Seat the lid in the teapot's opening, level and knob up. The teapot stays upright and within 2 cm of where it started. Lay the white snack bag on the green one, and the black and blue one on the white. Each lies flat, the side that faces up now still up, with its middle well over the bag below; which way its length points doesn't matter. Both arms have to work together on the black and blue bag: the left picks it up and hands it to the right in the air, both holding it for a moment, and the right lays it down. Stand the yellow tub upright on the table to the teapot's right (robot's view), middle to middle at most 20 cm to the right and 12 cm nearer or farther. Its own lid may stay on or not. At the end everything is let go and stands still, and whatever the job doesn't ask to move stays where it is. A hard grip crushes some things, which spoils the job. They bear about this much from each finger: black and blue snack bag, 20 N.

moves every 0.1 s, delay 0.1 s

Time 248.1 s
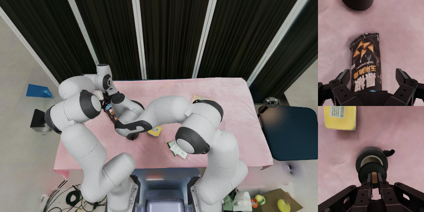C559 R450769374500600499467499406010e537647320 L415780412501591458423474441085e416656338

hold
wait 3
R502503499
R503508499
R504512498
R505516498
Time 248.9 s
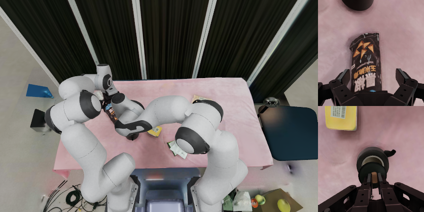C559 R451770374500600499467500406010e537647320 L415780412501591458423474441085e416656338

R504517497
R502517498
R501515499
R500514499
R499513499
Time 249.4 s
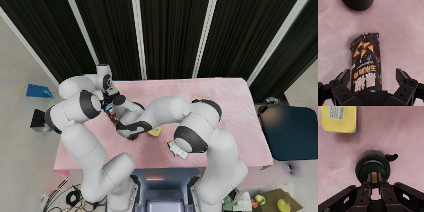C559 R452775373502600499467499406010e536649321 L415780412501591458423474441085e416656338

R499512499
R499512499
R499512500
R499510500
R499508500
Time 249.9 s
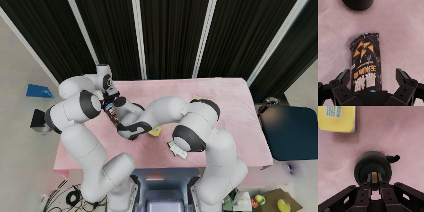C559 R452778373502600499467499405010e535650322 L415780412501591458423474441085e416656338

R499505500
R499504500
R499503499
hold
hold
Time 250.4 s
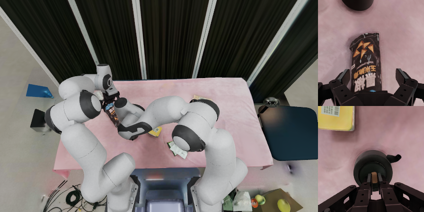C559 R452779373500600499467500406010e535650323 L415780412501591458423474441085e416656338

hold
R501501499
R501501499
R501501499
R501501499
R501501499
R501501499
R501501499500501500530 L499509505
R501501499500501500530 L498518510
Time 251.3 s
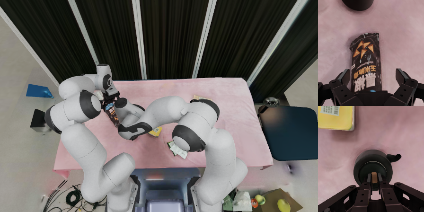C559 R452779373500600500467500406010e535650322 L415780412501591458423474441085e416657339

R501491499500500499530 L497527514
R501480500500500499519 L495534518
R503464503500500500507 L495535516
R506451504500501500500 L495533514
R507455502 L496523511
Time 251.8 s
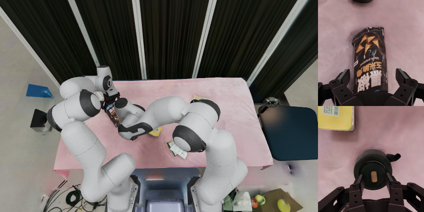C559 R452777374499600501466501406040e536649321 L415788415504590457423475441085e414661343

R519460507500505504500 L495515508502500502500
R529468511500510508500 L493509505503500501500
R535476512500512510500 L492506504504500501500
R541478515501513512540 L493505503505500499500
R543478515501513513540 L494506501506501497500
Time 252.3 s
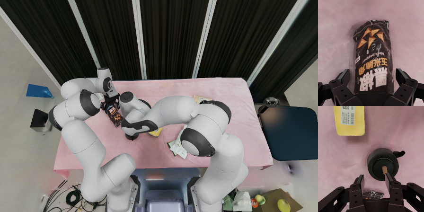C559 R459766380492599506456502410041e544643315 L414793416505591458423477441085e412665345

R541477514502512512540 L495506500506501496500
R542476516502512512532 L497507497507500493500
R542475517503512513521 L500507496508500491500
R539476516503511513509 L503506496509499489500
R539478516503511512500 L504505495509499489500
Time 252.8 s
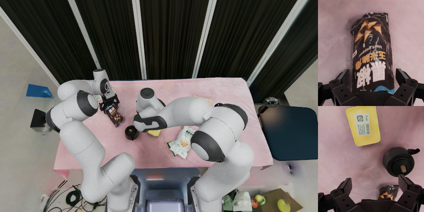C559 R473760389478597513441497419085e552638309 L411795417511593464421486440085e409665343

R536479514503510511500 L504504495508499491500
R532481512503509510500 L504502495507500492500
R526483510502507509500 L505502496506500494500
R519486506502505507500 L506501496505500495500
R514487504501504506500 L506500497504499497500
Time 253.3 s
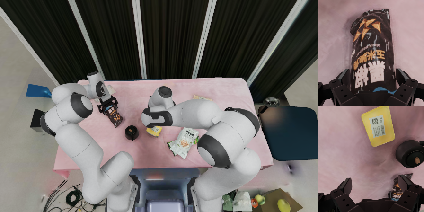C559 R485756395470593520431493428085e556635304 L411796417519594470420497440085e405665340

R511488503501503505500 L507500497503499498500
R510488503501502505500 L506499497502499498500
R509488503501502504500 L506499497
R509489503501501504500 L505499497
R509489502501501504500 L503499497
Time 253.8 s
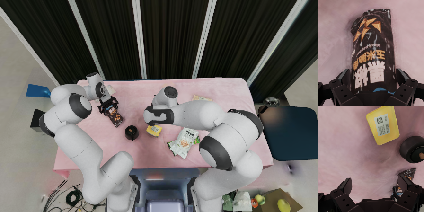C559 R488755397468592523428492431085e557635303 L412797417521594472421500439085e404665339

R509489502501501505500 L501498497
R507490501500501504500 L500497497
R505490500500500503500 L499497498
R502491499 L499497499
R500491498 L498497500
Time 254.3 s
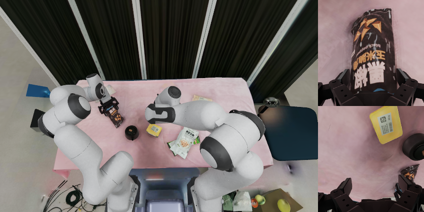C559 R491754399466591525426491433085e558634302 L413797416522594473421500439085e404664339

R500492497 L498498501
R500492497
R500493497
R499495496
R499497496
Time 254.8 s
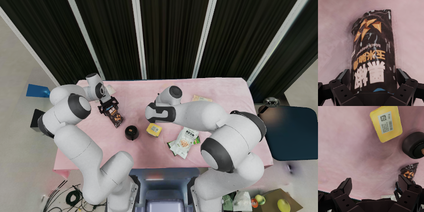C559 R491752399465590525427490432085e558634301 L412796416521594473421500439085e404664338

R499499497
R499501498
R499502499
R499502500
hold
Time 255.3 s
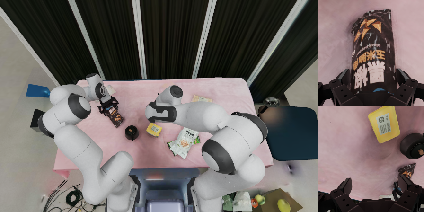C559 R491752397464590524427490432085e559634300 L412796416521594473421500439085e404664338

hold
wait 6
L501500500500500500492
L501500500500500500492
L501500500500500500492
hold
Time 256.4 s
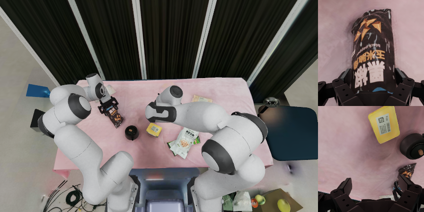C559 R491752397464590524427490432085e559634300 L412796416521594473421500439077e404664338

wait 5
R499500502
R499499502 L500496500
L500492500
L500484500
L499476500
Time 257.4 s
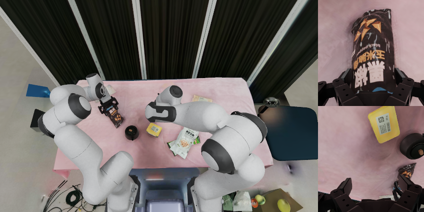C559 R491752398464590524427489432085e559634300 L413796416522594473421500438077e405663338

L499461500
L500449500
L500445500
L499446499
L498462497
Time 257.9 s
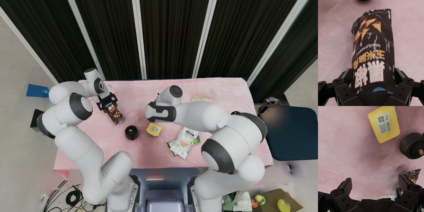C559 R491752398464590524427489432085e559634300 L413782417521594472421500439077e408657335

L497479496
L498492496
L500499496
L500500496
L501500496
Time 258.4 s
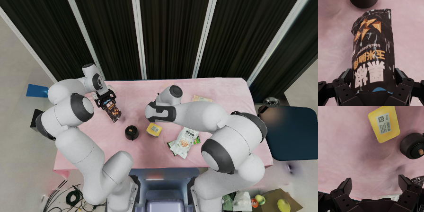C559 R491752398464590524427489432085e559634300 L412776417520594473421499439077e411654332

L500500497
hold
hold
hold
hold
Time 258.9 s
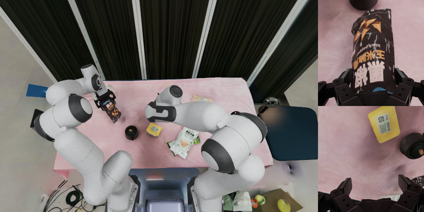C559 R491752398464590524427489432085e559634300 L412776416521594473421500439077e410654331

hold
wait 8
L514498503
L529497504
L530497504
L539496504500498501500
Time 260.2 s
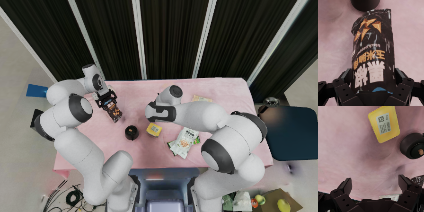C559 R491752398464590524427489432085e559634300 L417776417522594473420501440077e411654332

L543496503500496501500
L545495502500495500500
L548494503501495500500
L549494503501495500500
L548494503502495501500
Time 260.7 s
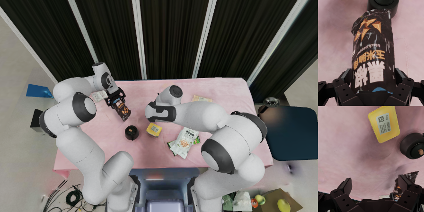C559 R491752398464590524427489432085e559634300 L433775419523593472421501439077e414653334

L548493502502495501500
L549492502502495501500
L547492501501495501500
L546491501501495501500
L547491501501495501500
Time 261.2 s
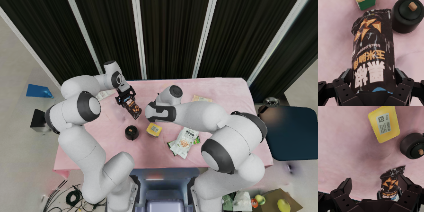C559 R491752398464590524427489432085e559634300 L451773421524593472423501437077e419653336

L545492502502495501500e524491500
R508505502 L547492502502495501500e524492501
R516509504 L546492503502495501500
R522512506 L542491503502495502500
R519511504 L529492503502496502500
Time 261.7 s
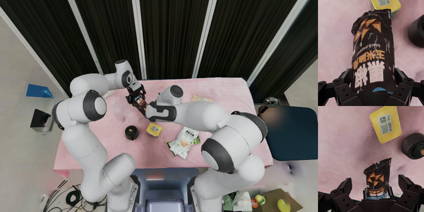C559 R494753399465591524427490433085e559634301 L469772422525593473424502435077e424653339

R514513504 L524491503502496502500
R508513503 L521491504501496501500
R505514503 L520491505501496501500
R504514503 L519491505501496501500
R503510502 L515493504501496500500
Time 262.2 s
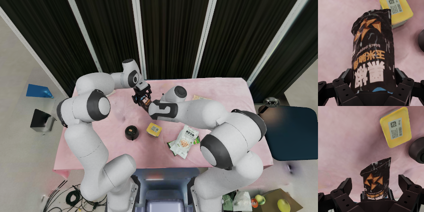C559 R498758401466591524427490433085e558635303 L477771422524593474425501434077e427653340

R501509502 L510494503501496500500
R499508503 L506495502501496500500
R497509503 L503496502501497500500
R496510504 L503496502501497500500
R495510504 L503496502501497500500
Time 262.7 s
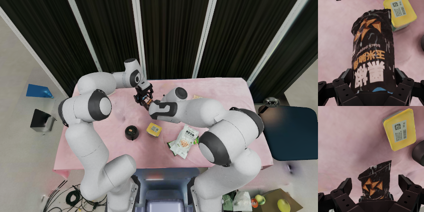C559 R499761401466591524427490433085e558636306 L479770423525593474425501433077e428653340

R494509504 L503496502501497500500
R493506504 L501496501
R493503503 L500497500
R493501502 L498498499
R493500502 L498500499
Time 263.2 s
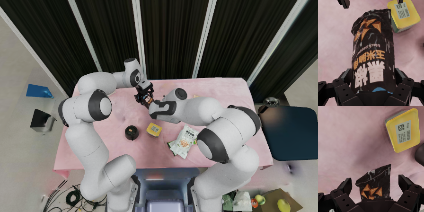C559 R499763402466591524427490433085e557636308 L480769424526593475427502432077e428652340

R493499501 L498501498
R493500501 L498502498
R494500501 L499502498
R495501501 L499502498
R497501500 L500501498
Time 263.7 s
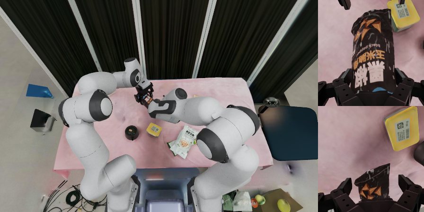C559 R498763402465590524427490432085e556636309 L480769423525594475427502431077e429652340

hold
hold
hold
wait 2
R500506499
R500513499
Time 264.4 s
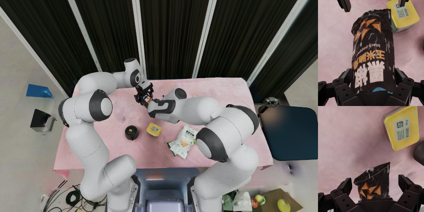C559 R498764402464590524427489432085e556637310 L480769423525594475427501431077e429652340

R500521499
R500526499
R500527500
R500525502
R499517506
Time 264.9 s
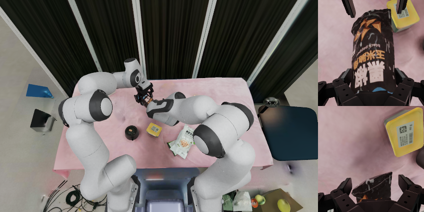C559 R498772401465590524427490432085e554639314 L480769423525594475427501431077e429652340

R499509510
R499502513
R499499513
R498497513
R498498513
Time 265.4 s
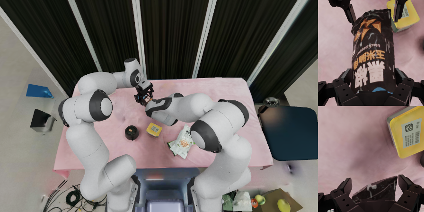C559 R496774403464590524427489432085e553641318 L480769423525594475427501431077e429652340

R496498514
R494498516
R492498516
R489499516
R488498515
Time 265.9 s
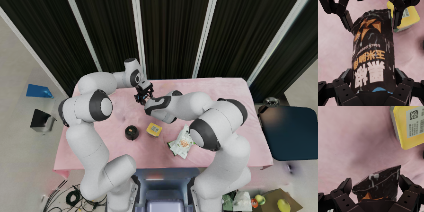C559 R494772408464590526427490432085e552642320 L480769423525594476427502431077e429652340

R488498515497499499500
R489498513497499499500
R491498512497499499500
R492499510
R496500506
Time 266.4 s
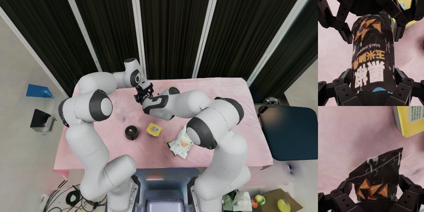C559 R489771413463589526428490432085e550644322 L480769423525594476427502432077e429652340

R496500506
R496500506497500499500
R495499506497500499500
R495499506
R497499504
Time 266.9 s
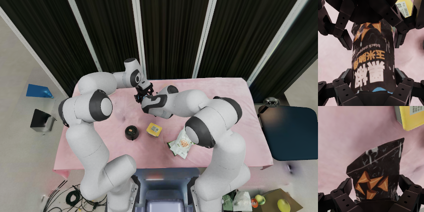C559 R487771415463589525428490432085e549644323 L480769423525594476427502432077e429652340

R498500503
R500500501498500498500
R500500500498500498500
R501500500498500498500
hold
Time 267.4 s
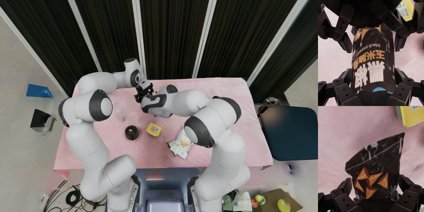C559 R487771415463590525428490432085e549645324 L480769423525594476427502432077e429652340

hold
hold
hold
hold
hold
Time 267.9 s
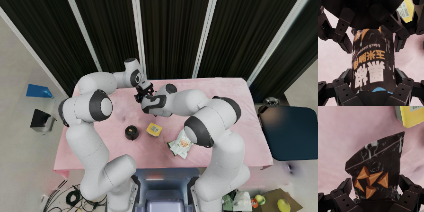C559 R487771415465590524427490432085e548645324 L480769423525594476427502432077e429652340

hold
R500499500500500500493
R500499500500500500493
R500499500500500500494
hold
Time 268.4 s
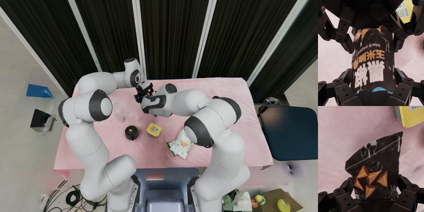C559 R486771415464590524428489432078e548645323 L479769423525594476427502431077e429652340

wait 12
L500501500500500500508
L500501500500500500508
L500501500500500500508
hold
hold
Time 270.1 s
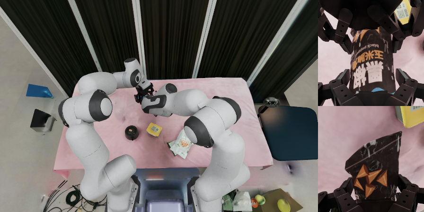C559 R487771416465590524427490432078e548645323 L480769423525594475427502432085e429652339

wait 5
L498498502
L496495503
L495492505
L494489506
L491483509
L488479512
L484472517
R501502499 L481469520
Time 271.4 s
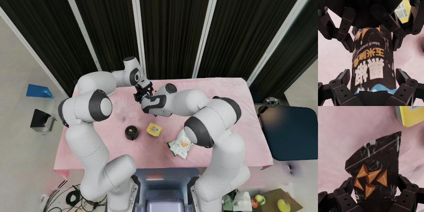C559 R486770416464590524428490432078e548645323 L478766425525593475427501431085e429652339

R502503499 L480468522
R502503498 L481471521
R502503498 L483475518
L488480513
L492484510
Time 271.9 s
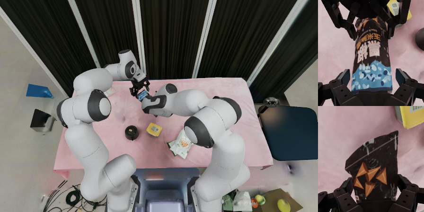C559 R487771415465591524427490432078e549645323 L472758430526593475428502431085e428652339

R498499501 L494487509
R497499501 L494488509
R497499501 L494488509
R498499501 L493489509
R498499501 L494490508
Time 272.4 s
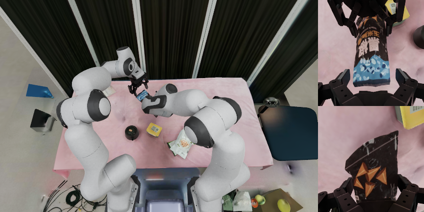C559 R487771415465591524427490432078e549645323 L471755432526593475428502431085e427652339

R498499501 L496493507
R498499501 L497495506
R498499501 L498496505
L498496505
L498496505
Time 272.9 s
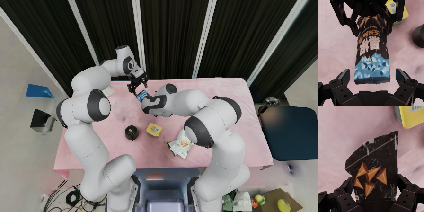C559 R487771415465590524427490432078e549645323 L470754433526593475428502431085e427652339

L498497504
L499499503
L500500502
hold
L502501501
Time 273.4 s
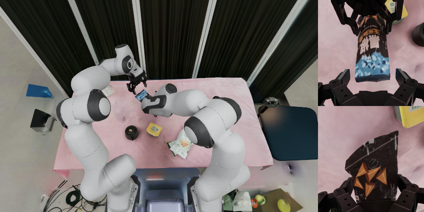C559 R487770415465590524427490432078e549645323 L469752434526594476427502431085e427652339

L502502501
L501502501
hold
hold
hold
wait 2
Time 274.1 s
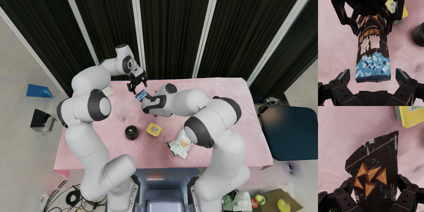C559 R487770415465590524427490432078e549645323 L469753434526593475427502431085e427652339

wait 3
R505501496500495500500 L496499496497499498500
R509500492500490499500 L493498493494498495500
R516500486500483499500 L490497490492496492500
R522499479500478498500 L489496489490495488500
R525497473500475498500 L489496488489494486500
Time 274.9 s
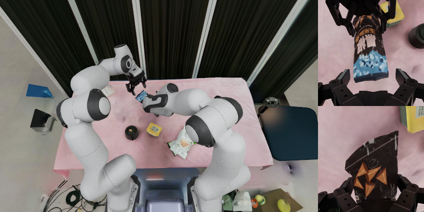C559 R489772414463591521437492423078e551644323 L467753432528591470428499430085e425653340

R527493470500474498500 L489495487489494485500
R526490467500473498500 L491494488489493484500
R525489466500473498500 L493493488489493484500
R525489465500473498500 L494492488490493484500
R525490465500473498500 L494492488490494484500
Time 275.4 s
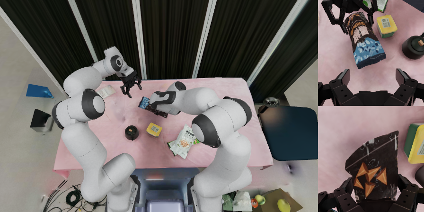C559 R499772408462592509466495406078e556642321 L461752427543581460433499426085e419657341

R526491465500473498500 L494492488490494485500
R527491466500473497500 L493491489489494485500
R528492466501472496500 L494491490490493485500
R529492466501472496500 L494491491491493485500
R530492466501472496500 L498492495494495488500
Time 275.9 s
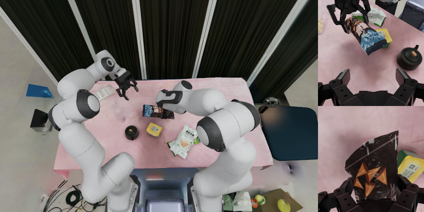C559 R506771399462593498498497400078e560639316 L457752422556569453438498422085e414660342

R531493466501472496500 L501493497496496491500
R532493467501471495500 L504492500499497494500
R533493467501471495500 L506492501500498495500
R533492467500472495500 L506491501500498496500
R533492467500472495500 L506491501500498496500
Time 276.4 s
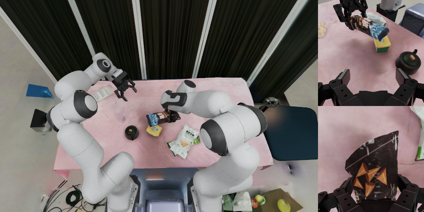C559 R515770391468594488532499405078e562637312 L456752421560564453439498421085e411662342

R533492468501472495500 L505493500500499497500
R533492468501472496500 L502495499
R534492467501472496500 L501497499
R534492467501472496500 L500497499
R535492467501472495500 L500498499
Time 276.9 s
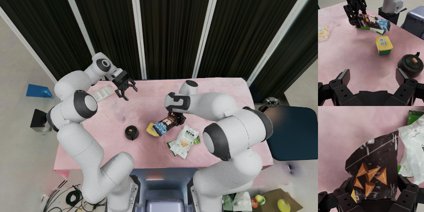C559 R523770384476595482560500420078e563635307 L457750422562563453440500420085e411662342

R534492467501472495500 L499499498
R534492467501472495500
R534492467500472495500
R534492468500473495500
R532492470500476496500
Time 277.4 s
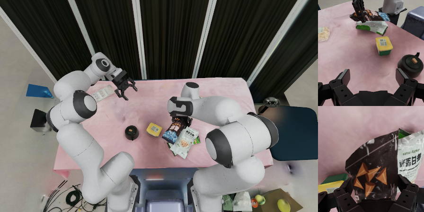C559 R533769376488597477585498447078e564634301 L457750422563563453440500420085e411662342

R527493474500480497500
R524494476501482497500
R522495479501483496500
R520496481500485496500
R517499483500489497500
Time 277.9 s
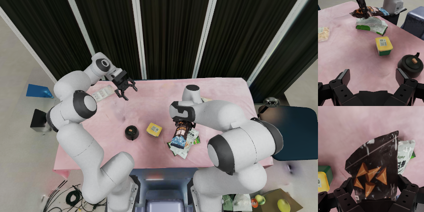C559 R539769371495597477594497466078e565633296 L457750421562563453440500420085e411662342

R515501485500493498500
R514503486500495498500
R514504488500496498500
R513503490501497498500
R511501492501498498500
